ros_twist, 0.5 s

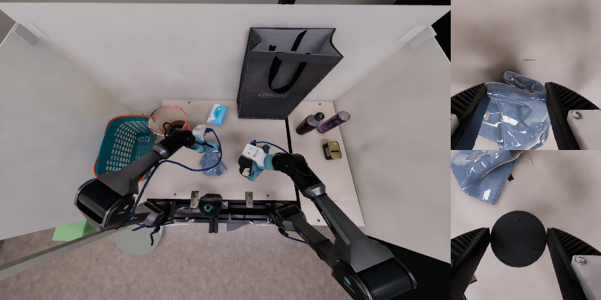R 228 -123 98, 18 42 -89, 88 -47 -5, 73. L 296 55 44, 7 -34 -94, -13 -93 33, 69. Camera 110 -25 690, 28 0 -96, 1 -100 0

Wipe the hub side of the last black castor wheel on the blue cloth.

right_twist: {linear: {x: -0.053, y: 0.108, z: -0.013}, angular: {x: -0.02, y: 0.00, z: 0.18}}
right_gripper: {position: 0.055}
left_twist: {linear: {x: 0.001, y: 0.000, z: 0.001}, angular: {x: 0.00, y: 0.00, z: 0.00}}
left_gripper: {position: 0.045}
